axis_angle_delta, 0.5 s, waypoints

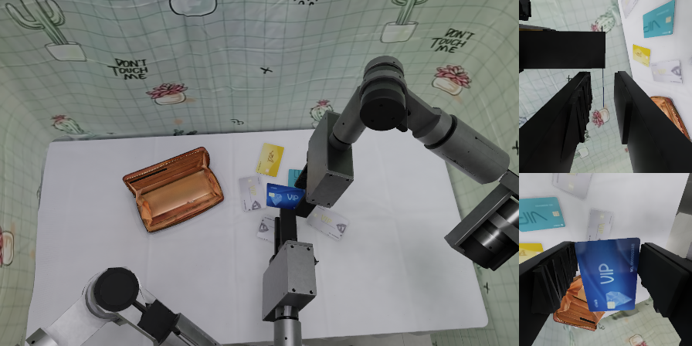R 415 -82 169, -23 28 -93, -94 16 29, 56. L 366 -43 182, 96 -8 -27, -24 27 -93, 21. Camera 190 14 832, 39 -2 -92, -5 -100 0

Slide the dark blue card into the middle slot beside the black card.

right position: 0.0 0.0 0.0; gripper: 5.0
left position: 2.6 -0.2 -0.4; rotation: -0.02 -1.00 0.04 0.8; gripper: 1.5
